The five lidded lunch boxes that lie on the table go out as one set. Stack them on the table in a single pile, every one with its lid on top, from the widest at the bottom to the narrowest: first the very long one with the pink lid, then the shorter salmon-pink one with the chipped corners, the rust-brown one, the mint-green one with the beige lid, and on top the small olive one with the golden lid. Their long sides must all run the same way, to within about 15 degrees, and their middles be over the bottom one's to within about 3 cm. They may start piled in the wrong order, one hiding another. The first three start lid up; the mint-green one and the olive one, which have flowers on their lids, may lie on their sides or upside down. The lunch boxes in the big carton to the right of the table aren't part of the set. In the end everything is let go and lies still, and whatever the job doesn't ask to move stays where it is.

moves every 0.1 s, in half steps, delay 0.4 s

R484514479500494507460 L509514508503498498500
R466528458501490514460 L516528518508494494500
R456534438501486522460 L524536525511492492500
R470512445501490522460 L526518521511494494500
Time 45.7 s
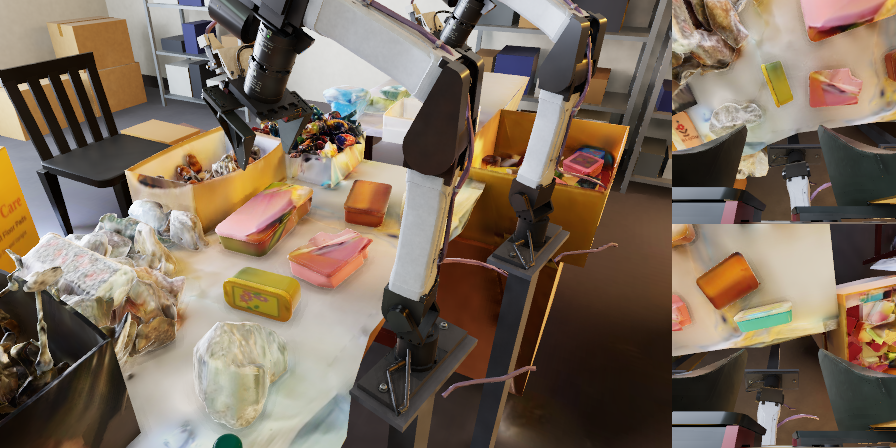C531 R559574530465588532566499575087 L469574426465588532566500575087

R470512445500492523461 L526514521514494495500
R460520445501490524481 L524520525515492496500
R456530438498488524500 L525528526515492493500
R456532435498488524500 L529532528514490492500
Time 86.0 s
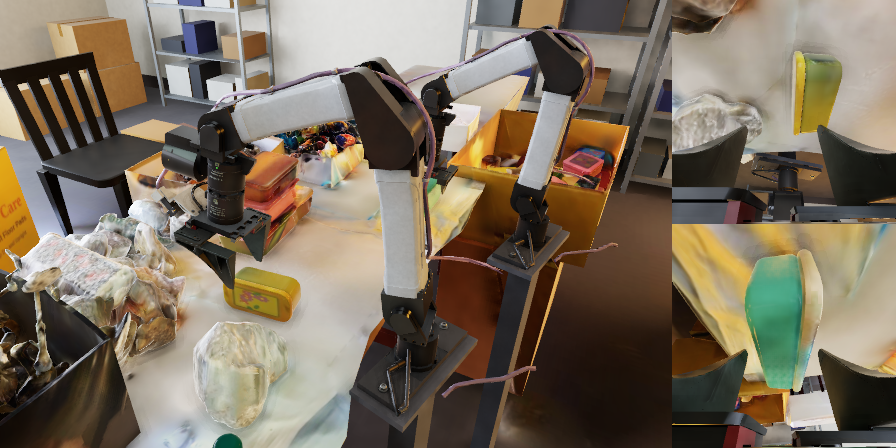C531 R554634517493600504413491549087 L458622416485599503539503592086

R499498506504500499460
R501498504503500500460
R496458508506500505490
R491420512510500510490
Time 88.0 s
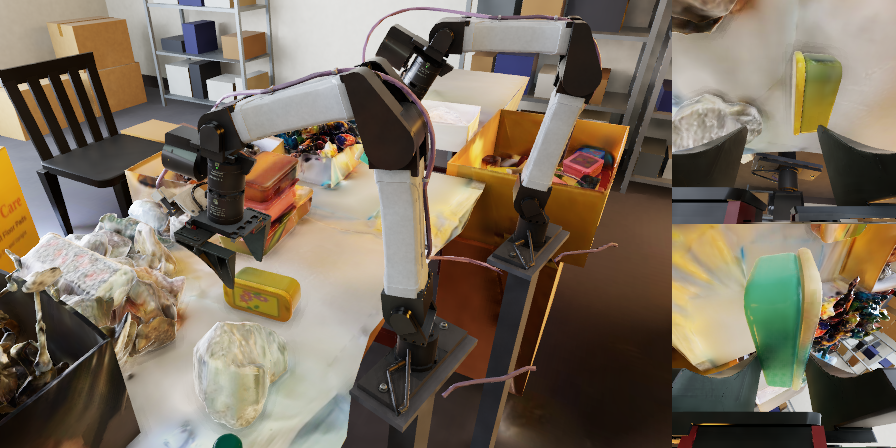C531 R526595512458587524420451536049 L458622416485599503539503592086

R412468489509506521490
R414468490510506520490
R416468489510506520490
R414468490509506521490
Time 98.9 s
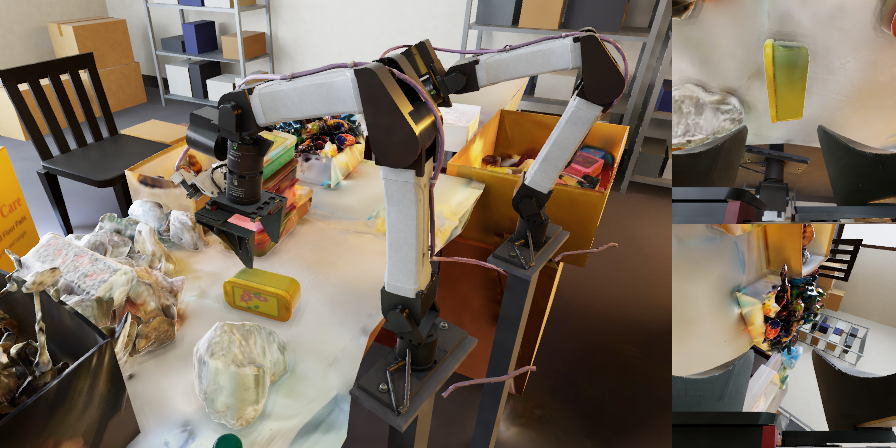C531 R517592526424552538454415525071 L465618424485599504538502592086

R525466529512488506500 L506514498
R517468525512486506500 L506512498
R513466528514488505500 L506510498
R515466529514490505500 L505510496500498500500
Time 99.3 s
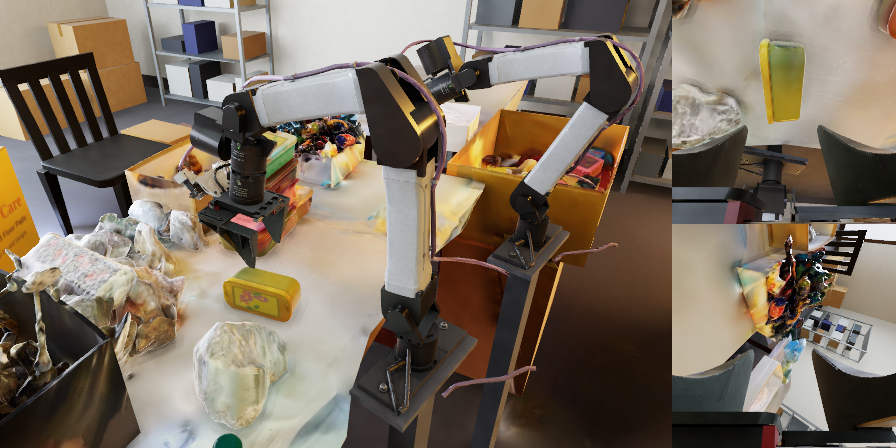C531 R529592535424552538455415526071 L465619425484599504538502592086

R511466524515490506500 L505510496
R505462524515492506500 L505508496
R504464522515492506500 L505506496
R503464520515494503500 L503506498
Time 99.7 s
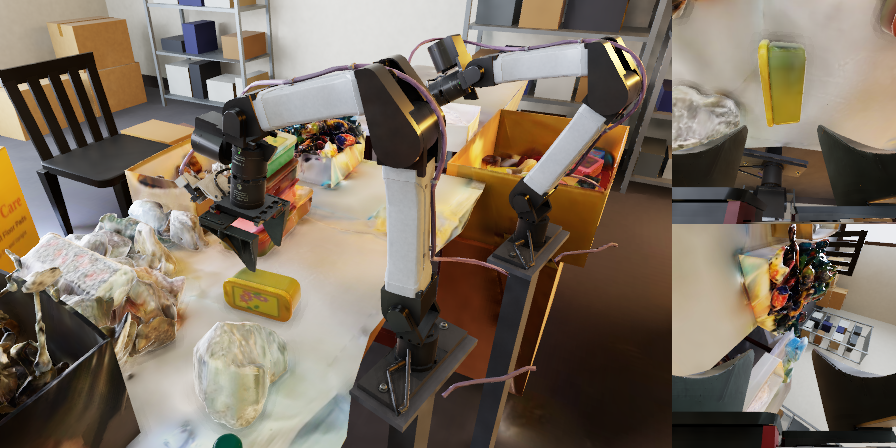C531 R534593539423553536454415526071 L465620425484599504538502592086

R504466522515494503500 L505506496
R505464524515494503500 L505506496
R503464523514494505500 L505506496
R498462517514494505500 L505504496
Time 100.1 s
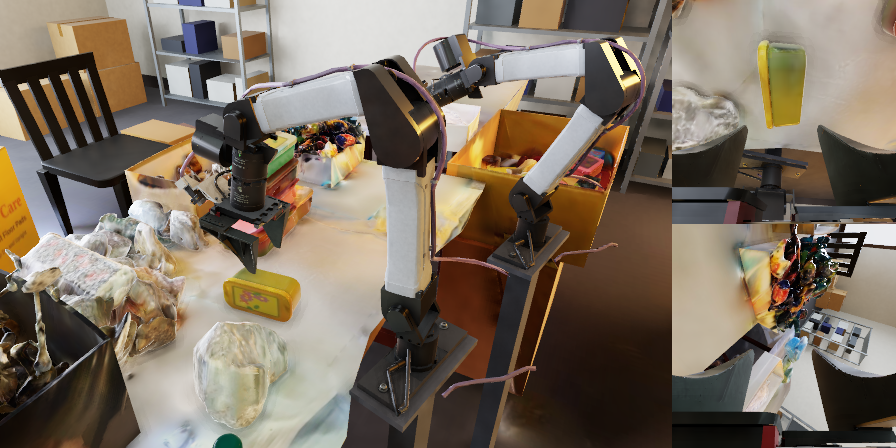C531 R536593541423552535454415525071 L465621425484599504538502593086

R492462516515494506500 L505504496
R492460516515496506500 L506504498
R492460516515496506500 L506504498
R493460518515498506500 L505504496
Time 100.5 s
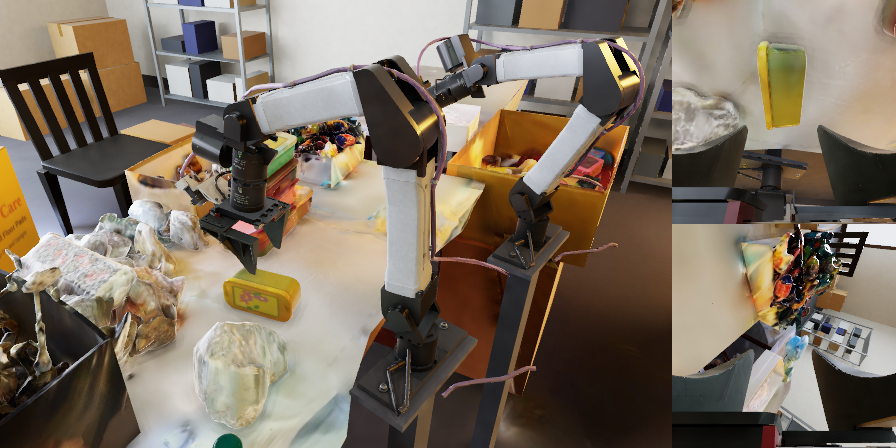C531 R538593543423553535453415525071 L465622425484599504538502593086

R493460518515498506500 L505504496
R493460518515498506500 L505502496
R493460518515498506500 L506502498
R493460518515498506500 L504502499
R494466515514498505500 L504502499
R494470512511498504500 L505502496
R496476508507498502500 L505502496
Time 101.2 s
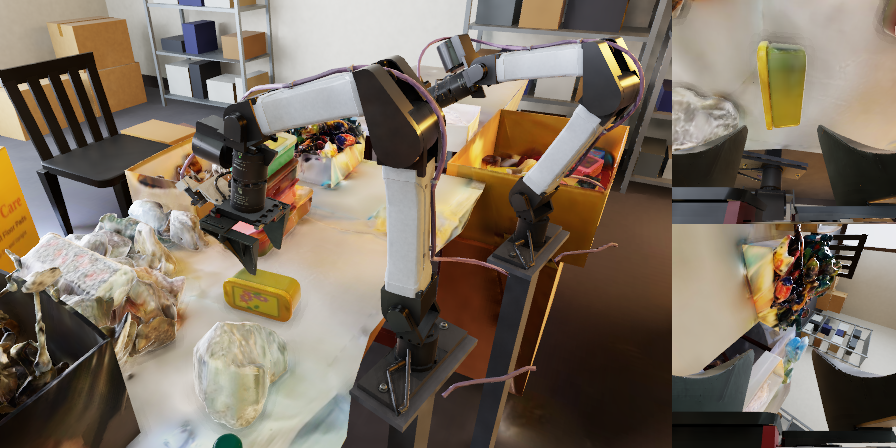C531 R538593542422553534453415525071 L465622425484599504538502593086

R496480505 L505502496
R496480505 L503502498
R496484505 L503502498
R496484505 L503502498
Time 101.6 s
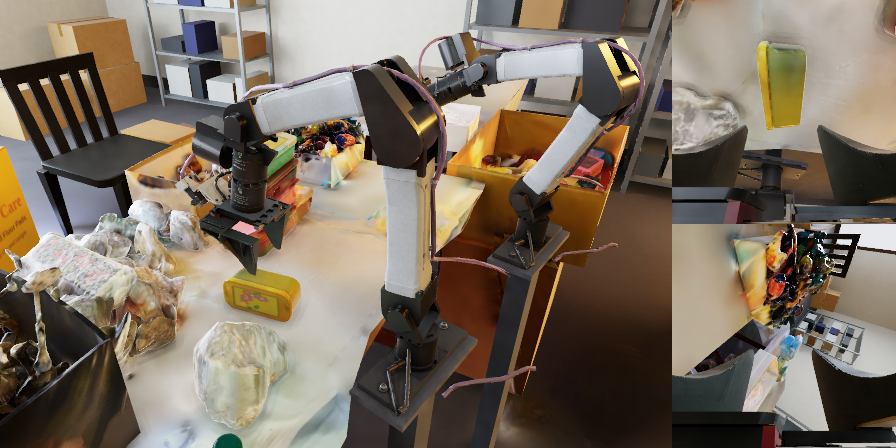C531 R538591544422550536454414521071 L465622425484599504538502593086

R496484505 L504502499
R496484505 L504502499
R496486505 L503502498
R496486505 L503502498
R496486505
R496488505
R496488505
R496488505
R496488505
R496488505
R498490504
R500494503
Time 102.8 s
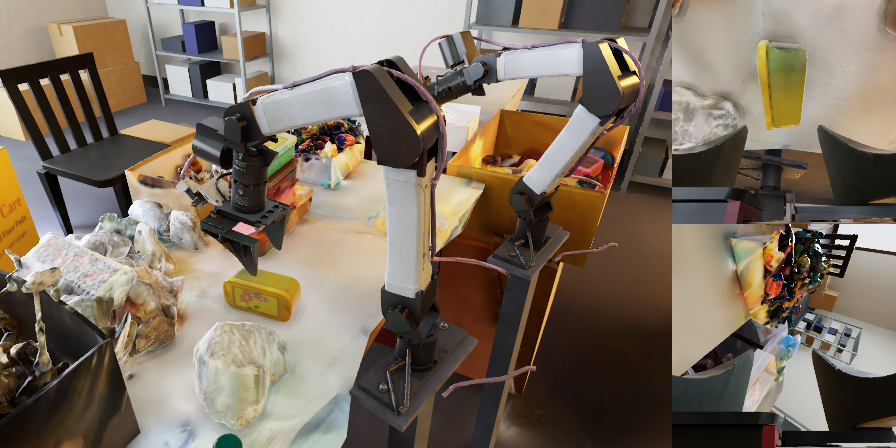C531 R538590544421550536454413520071 L466623425484599504538502593086

hold
hold
hold
L494528495497500500500
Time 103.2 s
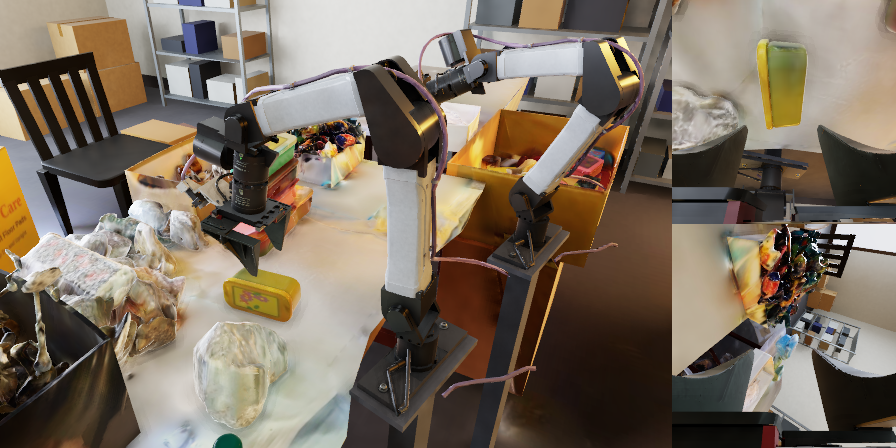C531 R538589544421549537455413519071 L466622425484599504538502593086

L488552491495502496500
L494550489494502495500
L497556490494502492500
L496558488494500492500
L498556487494500492500
L500552487494500492500
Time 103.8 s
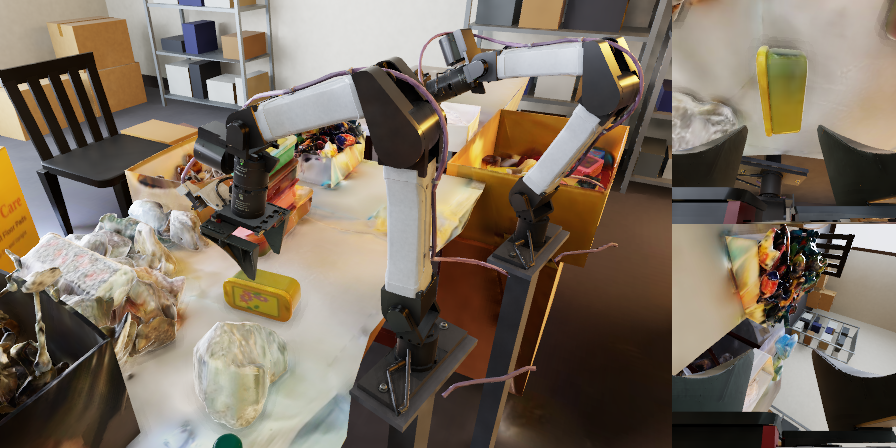C531 R538588545421549537455413519071 L465626425482598505538502593086

L500546490494502492500
L500542490494502492500
L500538490494502492500
L502536489495502494500
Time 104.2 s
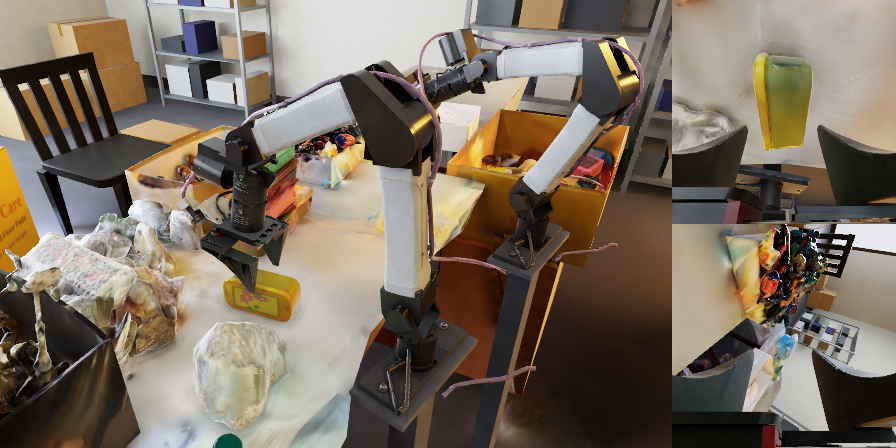C531 R538589545421549537455413519071 L464632425482598504537503593086

L500530490495502494500
L504524495495502494500
L503516500498502494500
L502514503
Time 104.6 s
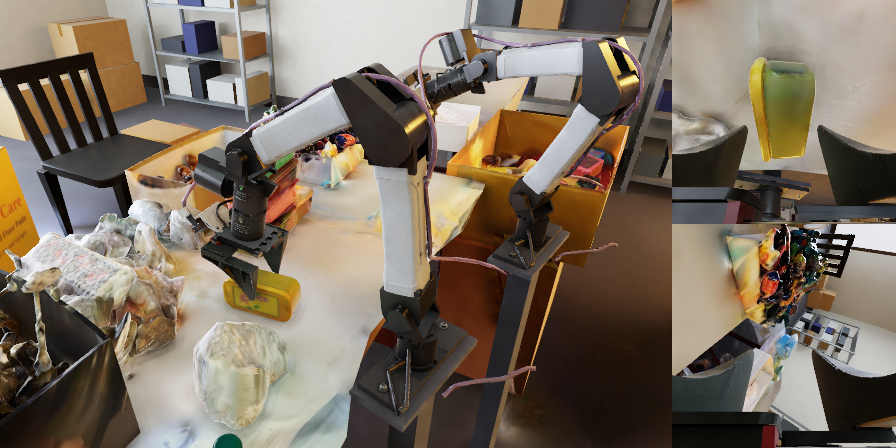C531 R538589545421549537455413519071 L464636425482598504537503593086

L504514502
L503514500
L503514500
L503514500
L503514500
L503514500
L503514500
L503512500
L501508502
hold
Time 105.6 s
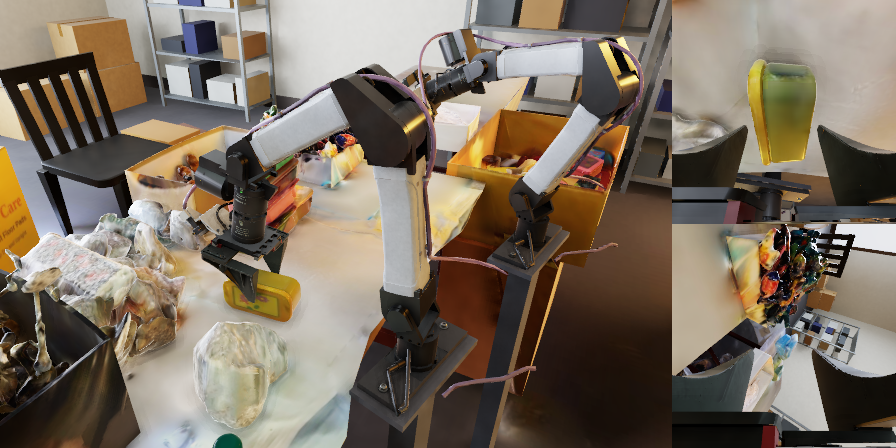C531 R538589545421549537455413519071 L464637425483598504537503593086

hold
hold
L498504497499500498460
L497506490497500500460
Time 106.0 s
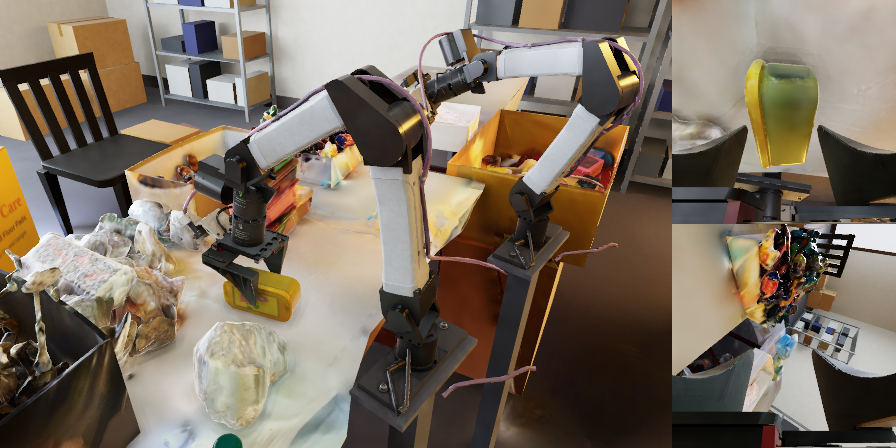C531 R538589545421549537455413519071 L464639425484599503537503593086

L497504490497500500460
L497504490497500500460
L496504491497500500460
L498504491497500500460
L492464499499504506490
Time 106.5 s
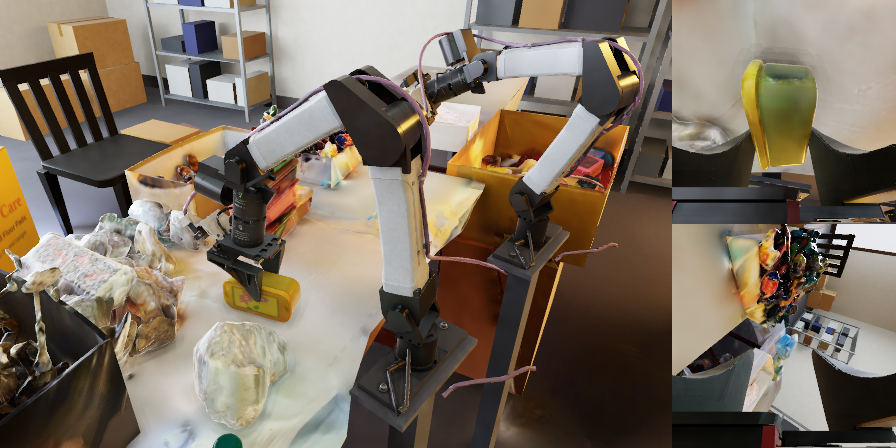C531 R538589545421549537455413519071 L464639425485599503538503593059

L488426507500510510490
L485396519496520518490
L474376532496528528490
L481374542491536532490
L490382543487538530490
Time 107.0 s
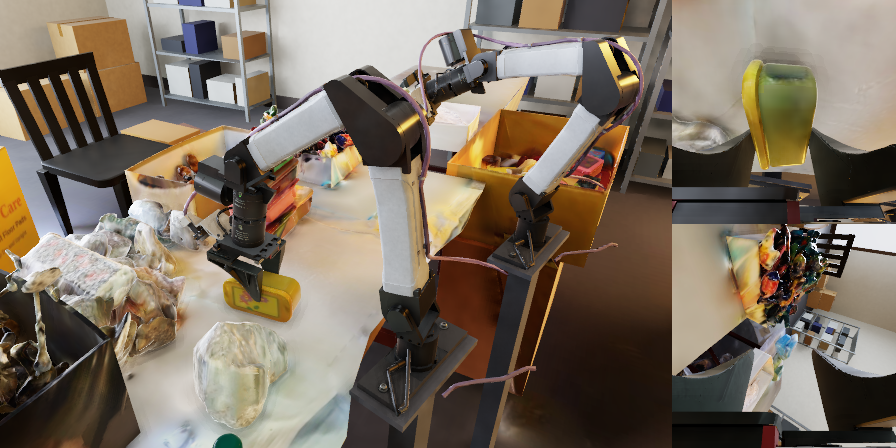C531 R538589545421549537455413519071 L465638425487599502538503592059

L494396545483540528490
L495404546482540529490
L494410548482540529490
L496414548482538529490
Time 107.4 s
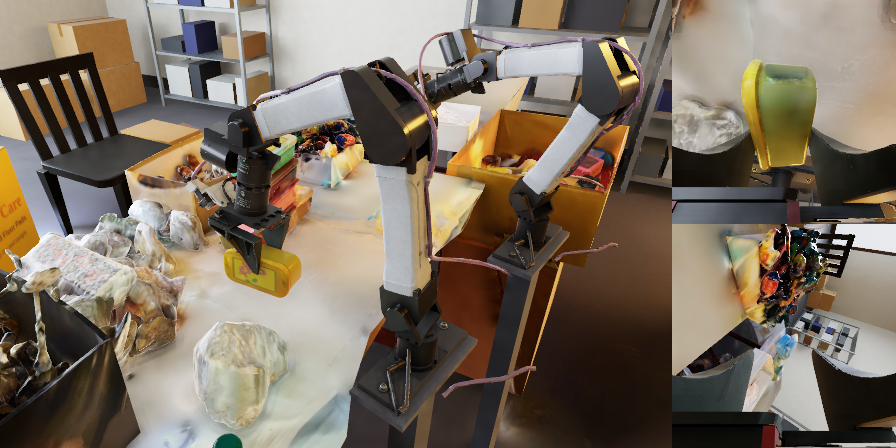C531 R538589545421549537455413519071 L465625429482598499551510586059

L496416548480538530490
L498416550481538532490
L498414550484538532490
L498412550485536534490
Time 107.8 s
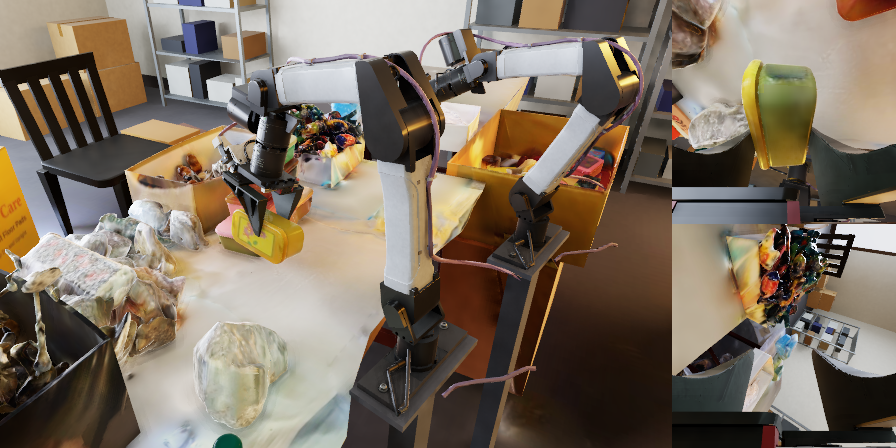C531 R538589545421549537455413519071 L467612437472596495567523571059

L498412547487536535490
L499412548487536535490
L498412547487536535490
L496412551488536537490
